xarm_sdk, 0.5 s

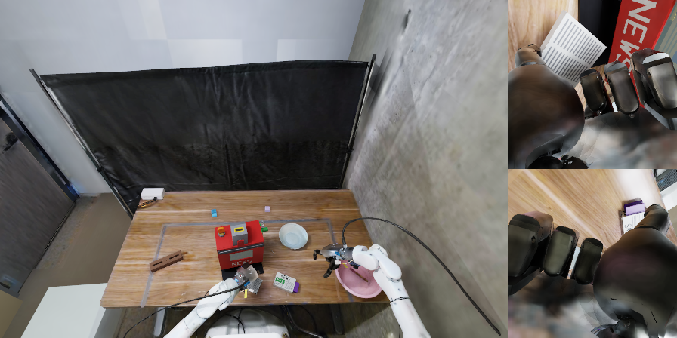R 384 -367 199, -26 30 -92, -96 -18 21, 85, tips -8 -110 247, -8 -211 247, 13 -140 144, 30 -147 140, 45 -146 122. L 375 -16 97, 18 11 -98, 86 -50 10, 65, tips -48 121 241, -49 200 242, -17 145 148, 0 151 137, 18 158 128. Camera -85 -9 1340, 71 -4 -71, -5 -100 1
right.set_servo_cartesian([383.8, -367.0, 199.1, 167.2, 19.5, -83.4])
right.set_gripper_position(762)
right.move_thumb(-8.0, -109.9, 246.7)
right.move_index(-8.0, -211.1, 247.2)
right.move_middle(12.8, -139.7, 144.1)
right.move_ring(29.6, -147.0, 139.6)
right.move_little(45.1, -146.1, 122.3)
left.set_servo_cartesian([374.9, -16.4, 96.6, 174.2, -10.4, 60.6])
left.set_gripper_position(583)
left.move_thumb(-47.7, 121.5, 241.2)
left.move_index(-49.0, 199.8, 241.8)
left.move_middle(-16.7, 144.8, 148.4)
left.move_ring(-0.1, 151.2, 137.4)
left.move_little(18.2, 158.0, 127.8)

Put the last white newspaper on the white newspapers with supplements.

right.set_servo_cartesian([384.0, -366.8, 199.1, 167.2, 19.6, -83.4])
right.set_gripper_position(781)
right.move_thumb(-7.9, -110.1, 246.8)
right.move_index(-7.8, -210.6, 247.3)
left.set_servo_cartesian([382.8, -97.5, 98.2, 175.7, -10.1, 61.7])
left.set_gripper_position(195)
left.move_thumb(-47.8, 121.4, 241.2)
